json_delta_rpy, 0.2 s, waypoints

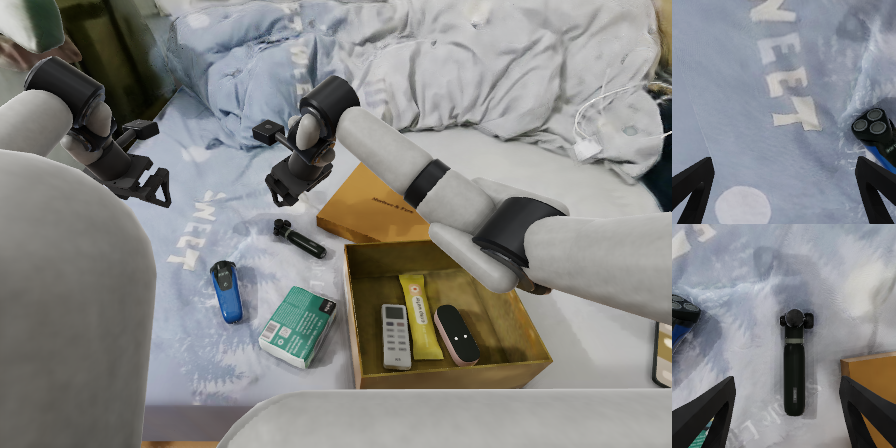R 565 147 175, 27 38 -88, 81 -59 -1, 66. L 539 418 185, 25 -8 -97, -26 -97 1, 89. Base. Camera 65 59 602, 70 0 -72, 0 -100 0

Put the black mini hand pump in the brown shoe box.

{"right": {"position": {"x": 14.3, "y": -3.4, "z": -56.4}, "rotation": {"roll": -0.1, "pitch": -0.3, "yaw": -0.3}}, "left": {"position": {"x": 0.1, "y": -0.3, "z": 0.0}, "rotation": {"roll": -0.3, "pitch": -0.1, "yaw": 0.0}}, "base": {"forward": -0.4, "left": -0.4, "turn_left": 0.0}}
